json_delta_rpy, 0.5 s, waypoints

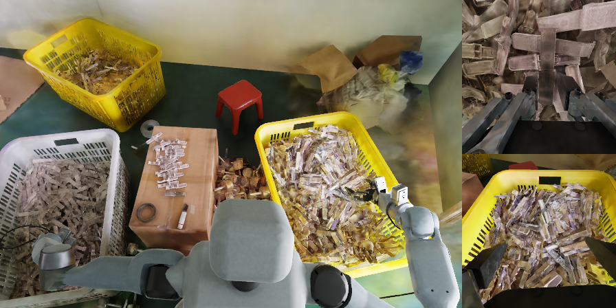R 425 -455 199, 76 30 -58, 38 -93 1, 101. L 163 840 -203, 6 21 -98, -26 -94 -22, 23. Camera -145 26 1205, 57 3 -82, 5 -100 0

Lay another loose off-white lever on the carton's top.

{"left": {"position": {"x": -1.5, "y": -5.3, "z": 35.0}, "rotation": {"roll": -0.1, "pitch": 0.0, "yaw": 0.1}, "grip": 0.00}}
